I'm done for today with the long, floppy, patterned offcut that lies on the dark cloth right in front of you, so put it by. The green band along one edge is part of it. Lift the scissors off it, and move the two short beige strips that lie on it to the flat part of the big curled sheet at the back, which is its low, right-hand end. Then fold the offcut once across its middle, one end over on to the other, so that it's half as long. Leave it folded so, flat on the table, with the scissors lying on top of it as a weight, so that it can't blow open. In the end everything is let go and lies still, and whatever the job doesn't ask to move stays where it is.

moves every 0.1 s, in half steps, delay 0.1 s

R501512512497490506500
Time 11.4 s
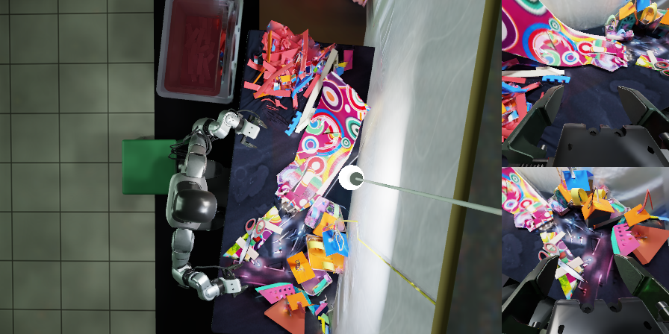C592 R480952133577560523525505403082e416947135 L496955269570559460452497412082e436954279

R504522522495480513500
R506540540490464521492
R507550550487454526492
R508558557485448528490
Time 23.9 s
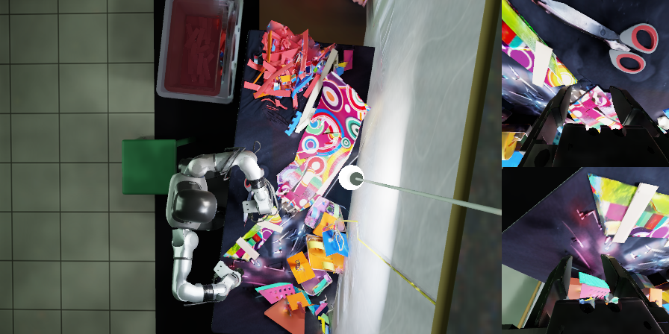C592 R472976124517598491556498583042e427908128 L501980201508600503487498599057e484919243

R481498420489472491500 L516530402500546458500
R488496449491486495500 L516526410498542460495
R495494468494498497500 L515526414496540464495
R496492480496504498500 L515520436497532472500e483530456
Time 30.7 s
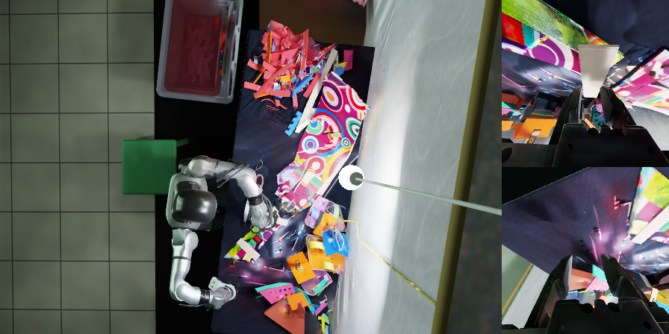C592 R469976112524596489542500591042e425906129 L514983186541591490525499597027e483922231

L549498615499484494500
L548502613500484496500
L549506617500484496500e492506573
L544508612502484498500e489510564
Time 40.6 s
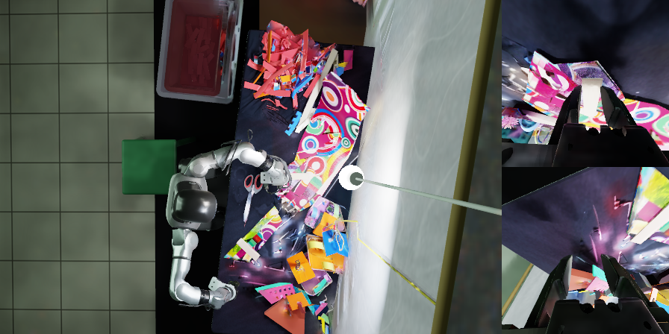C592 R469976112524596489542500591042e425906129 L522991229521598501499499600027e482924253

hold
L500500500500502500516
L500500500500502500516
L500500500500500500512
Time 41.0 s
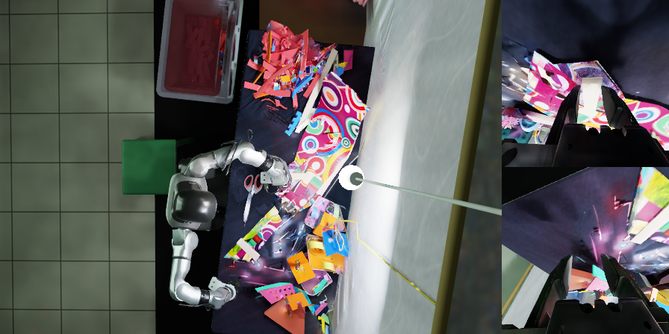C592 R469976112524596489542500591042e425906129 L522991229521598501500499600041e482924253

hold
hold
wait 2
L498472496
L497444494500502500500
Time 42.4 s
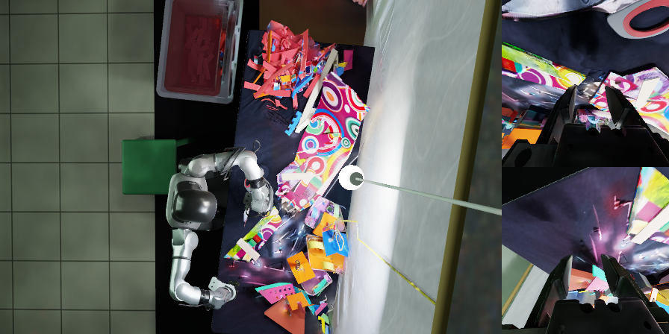C592 R469976112524596489542500591042e425906129 L504983198527596493533498594044e484920243

L438488372493536489505
L440488376493536489500
L445490377493534491500
L443492377493532491500
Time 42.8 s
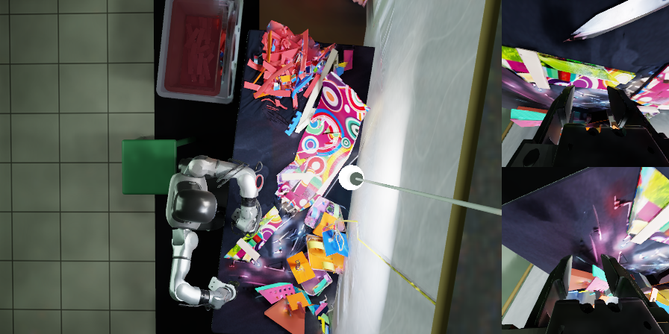C592 R469976112524596489542500591042e425906129 L490982172529594482558498582049e480924225

L450510389493524493500
L457524402493516495500
L477534432498506496500
L489536453
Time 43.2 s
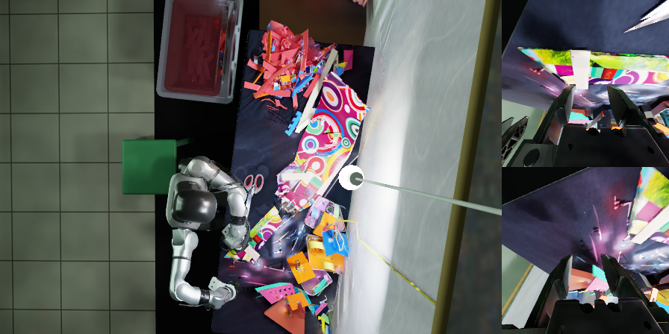C592 R469976112524596489542500591042e425906129 L479985153528592474569499573049e471926210

L502522480
L508510495
L508504503
L502504502
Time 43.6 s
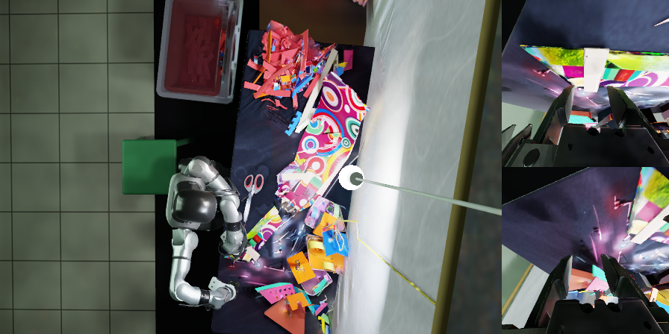C592 R469976112524596489542500591042e425906129 L479988151529592474568499574049e465929205

hold
L498504500
hold
hold
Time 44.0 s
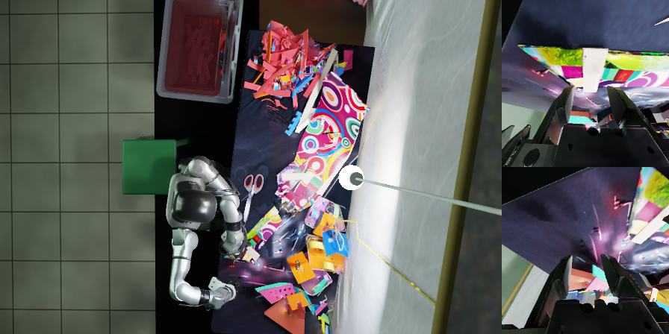C592 R469976112524596489542500591042e425906129 L479988151530592475567499574049e465929205

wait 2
L498504500
L500508502
L500512502498498500500
L502512502
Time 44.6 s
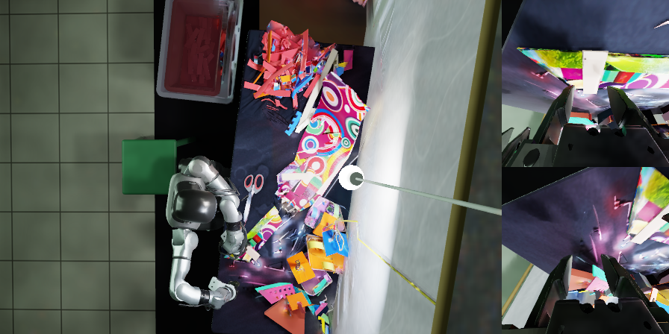C592 R469976112524596489542500591042e425906129 L479989151529592475568499574049e465930205

L502512502
L504506502
L504508500
L502510500
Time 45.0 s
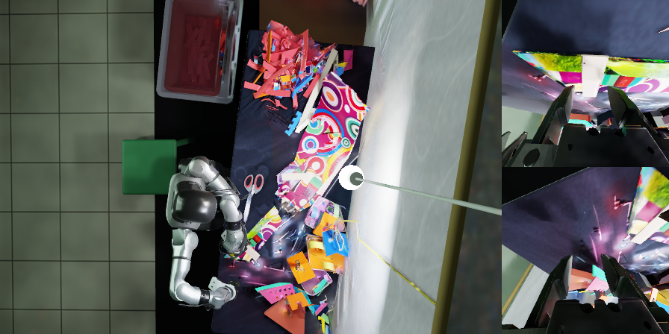C592 R469976112524596489542500591042e425906129 L479991151529592474567500574049e465931205

L504512502
L502512502500498500500
L502512500
L504510500
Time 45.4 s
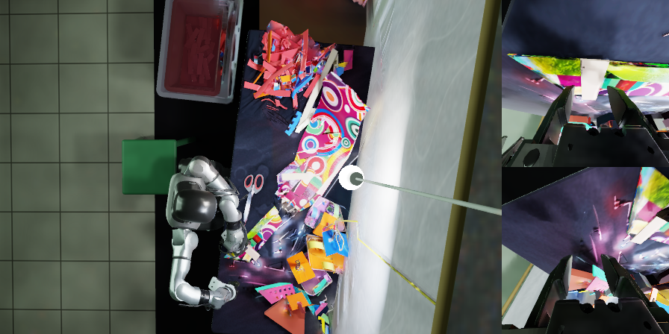C592 R469976112524596489542500591042e425906129 L479993152529592474566500575049e464932205

L504510502
L500512500
L500512500
L502510500
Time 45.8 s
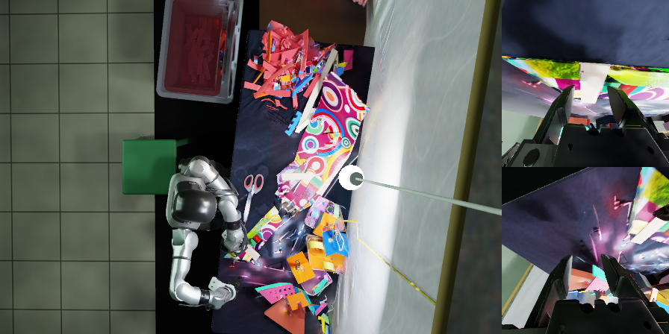C592 R469976112524596489542500591042e425906129 L479995151529592474566500575049e463933205

L502510502
L500500500
L500500500
hold
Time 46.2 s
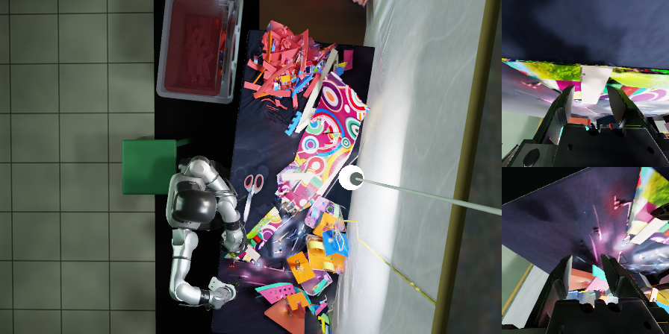C592 R469976112524596489542500591042e425906129 L479996151530592474566500575049e462934204

hold
hold
L500498500
L500498500500500500472
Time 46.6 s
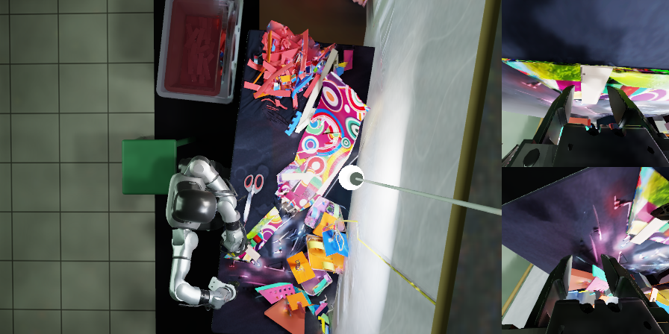C592 R469976112524596489542500591042e425906129 L479996151530592474566500575049e462934204

L500498500500500500472
L500500500500500500483
L502500502500498500490
L500500502500500500490
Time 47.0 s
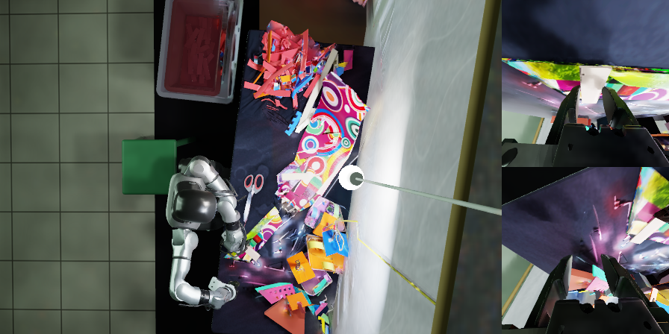C592 R469976112524596489542500591042e425906129 L479995151530592474567500575031e462934204

L500500500500500500490
L500488500
L500478500
L496452498
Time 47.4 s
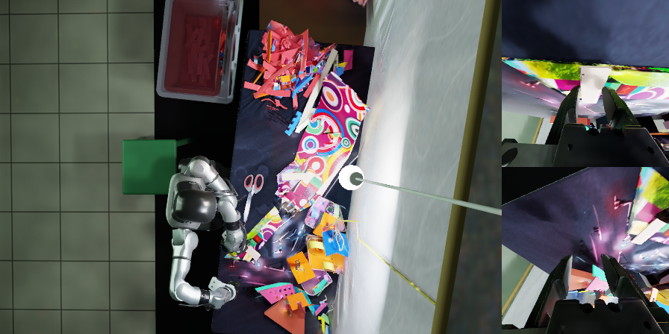C592 R469976112524596489542500591042e425906129 L480994152530592475566498575031e464932205

L493434495
L489450495
L485478494
L491496495
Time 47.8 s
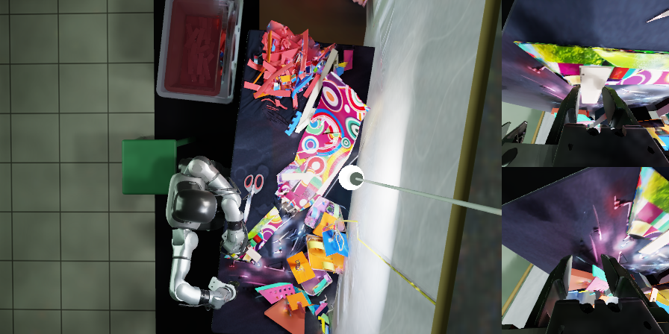C592 R469976112524596489542500591042e425906129 L480986152530592475567499574031e467928206

L498496496
L498496496
L498496496
L500496496
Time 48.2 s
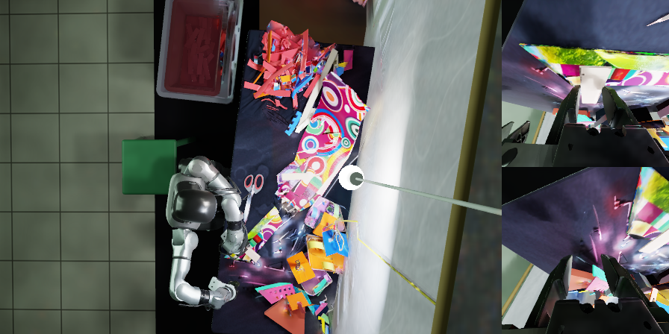C592 R469976112524596489542500591042e425906129 L479986152530592475567499575031e467928206

hold
hold
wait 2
L518496522500492500490
L535492547500484500490
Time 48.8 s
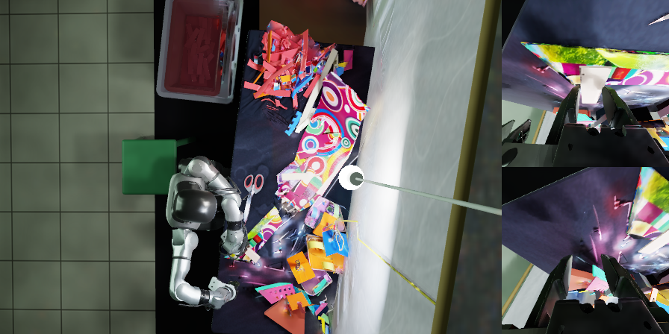C592 R469976112524596489542500591042e425906129 L480986152530592474566499575031e468927208

L557490580500474500490
L561490598498470500490
L568492609498466500490
L566494608498466500490
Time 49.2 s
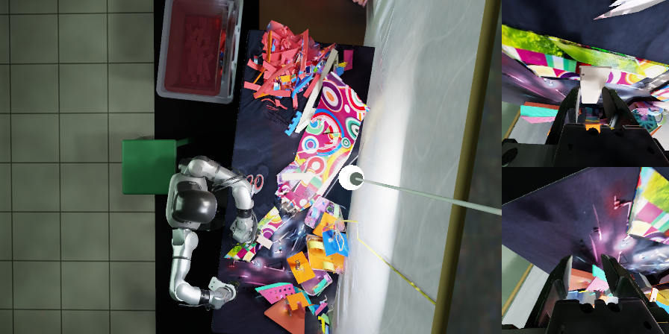C592 R469976112524596489542500591042e425906129 L495983170536592482548499588031e479926222

L572498607498466498490
L576500609498466498490
L580500610500466498490
L582500610500466498490e502506572
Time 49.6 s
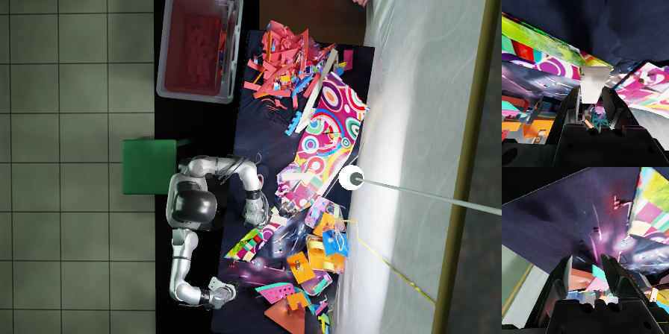C592 R469976112524596489542500591042e425906129 L510983192540591491524499597031e484925238

L575502603500468498490e498508559
L574500595500470496490
L564502574500478496490
L553514563500480498490
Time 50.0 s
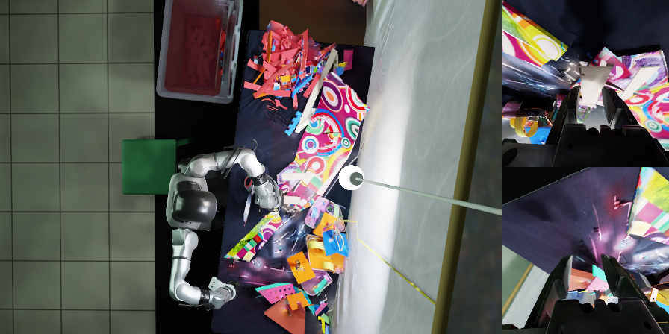C592 R469976112524596489542500591042e425906129 L523983209541591498505500600031e483926247

L533528541502488498490
L519538526502494498490
L509534511
L507528505
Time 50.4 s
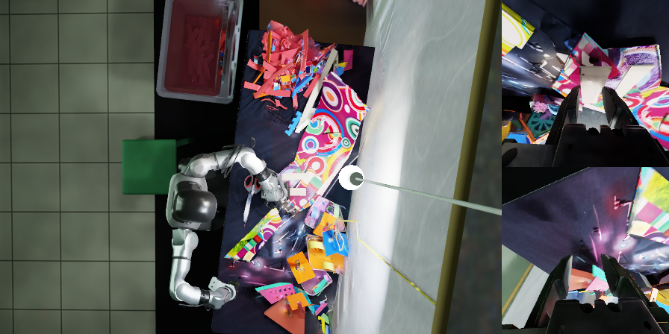C592 R469976112524596489542500591042e425906129 L526989214541591500500500600031e483927248

L506514503
L504506502
L502502502
hold
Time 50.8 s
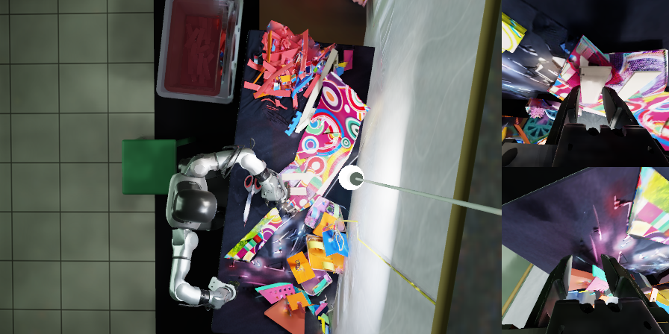C592 R469976112524596489542500591042e425906129 L527991214542591500499500600031e483929248

hold
hold
hold
hold
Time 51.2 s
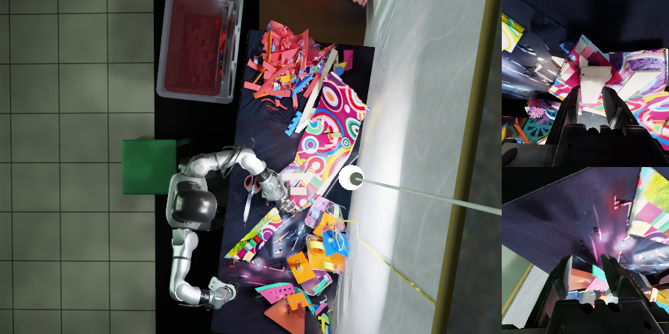C592 R469976112524596489542500591042e425906129 L527991214542591501499499600031e483929248

hold
hold
R498506516502494500500 L500500500500500500514
R497510530502490498500 L500500500500500500514
